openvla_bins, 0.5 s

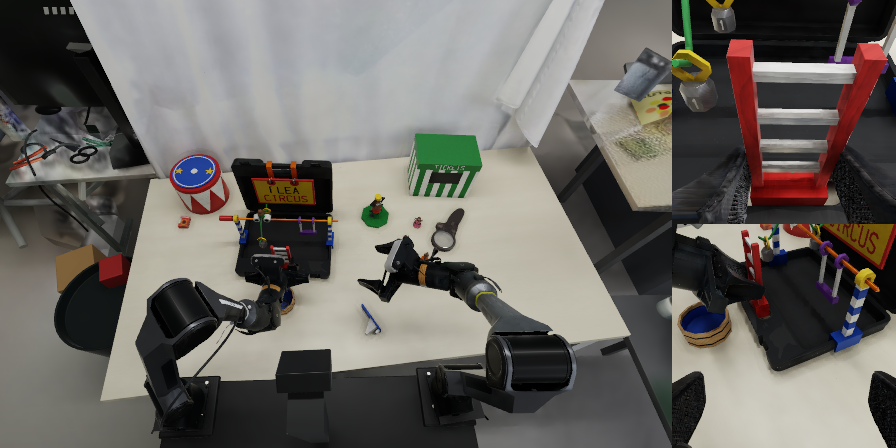R 90 101 859, -77 -6 63, 45 -75 49, 94. L -148 105 970, 5 -45 89, 100 0 -6, 49. Camera 950, 0 -54 -84

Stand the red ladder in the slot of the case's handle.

128 128 128 128 128 128 245 127 133 135 128 128 126 98
